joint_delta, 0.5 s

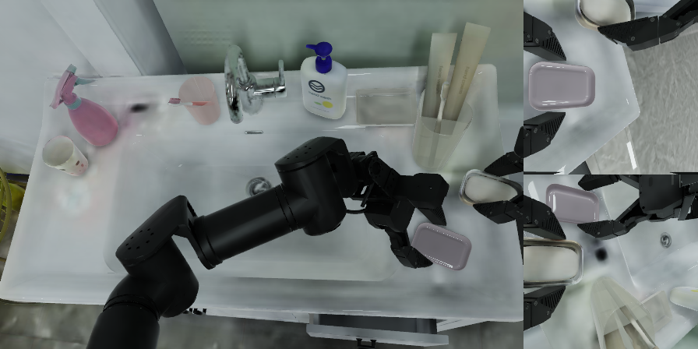R joints -31 -76 36 -117 -35 47 50, 439 -276 69, 17 43 -88, 93 -37 0, 69. L joints -57 12 -74 -84 12 34 -61, 354 -187 17, -25 -60 -76, -92 39 0, 76. Camera 148 6 869, 37 15 -92, 5 -99 -14

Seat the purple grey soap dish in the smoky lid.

R523472487454454509455489 L474561526415524542469501
